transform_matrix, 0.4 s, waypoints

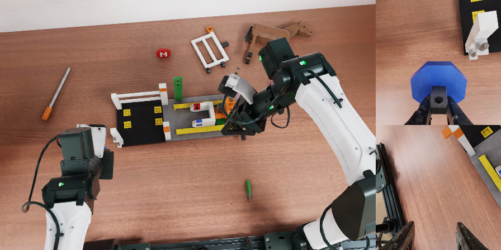R 282 -61 223, -15 67 -73, 78 -37 -50, 34. L 255 270 134, 49 9 -87, -7 -99 -14, 11. Camera 49 61 910, 33 -4 -94, -8 -100 1
right matrix: 0.609 0.779 -0.152 0.282 0.643 -0.372 0.669 -0.061 0.465 -0.505 -0.727 0.223; gripper: 0.034
left matrix: 0.869 -0.070 0.491 0.255 -0.132 -0.987 0.091 0.270 0.478 -0.144 -0.867 0.134; gripper: 0.011

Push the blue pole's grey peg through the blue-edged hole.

right matrix: 0.549 0.788 -0.279 0.263 0.761 -0.334 0.555 0.035 0.344 -0.517 -0.783 0.212; gripper: 0.033
left matrix: 0.655 -0.275 0.704 0.253 -0.312 -0.947 -0.079 0.175 0.689 -0.168 -0.705 0.151; gripper: 0.000
